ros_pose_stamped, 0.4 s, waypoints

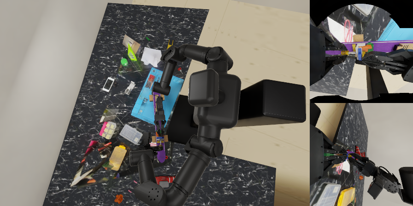R 204 220 126, -26 93 -26, 96 27 0, 8. L 183 311 98, -46 -17 -87, -84 -23 49, 19. Camera 245 211 1259, 4 -19 -98, -98 -21 0
right_pose: {position: {x: 0.2045, y: 0.2196, z: 0.1263}, orientation: {x: -0.477, y: -0.633, z: -0.368, w: 0.486}}
right_gripper: {position: 0.0080}
left_pose: {position: {x: 0.1827, y: 0.3106, z: 0.0979}, orientation: {x: 0.773, y: -0.580, z: -0.138, w: 0.217}}
left_gripper: {position: 0.0195}

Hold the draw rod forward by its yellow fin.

right_pose: {position: {x: 0.2045, y: 0.2195, z: 0.1262}, orientation: {x: -0.477, y: -0.633, z: -0.368, w: 0.486}}
right_gripper: {position: 0.0001}
left_pose: {position: {x: 0.1837, y: 0.3058, z: 0.0993}, orientation: {x: 0.772, y: -0.581, z: -0.137, w: 0.217}}
left_gripper: {position: 0.0124}
